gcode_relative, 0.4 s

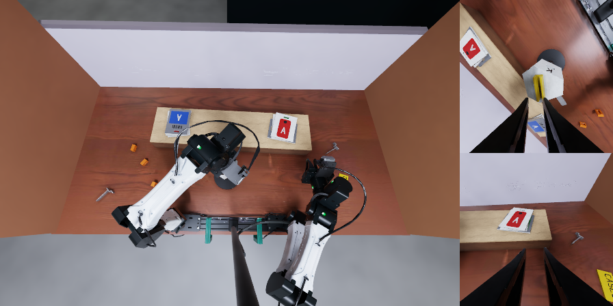R 244 -313 193, 92 -4 -39, -5 -100 -1, 27. L 214 40 268, 20 -19 -96, -72 64 -28, 20. Camera 23 32 896, 34 -1 -94, 1 -100 1

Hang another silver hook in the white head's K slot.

T1 G91 G1 X0.5 Y0.6 Z0.0 A0.0 B0.0 C0.0 S27.8
T2 G91 G1 X0.2 Y0.4 Z-0.1 A0.2 B-0.2 C0.1 S19.7
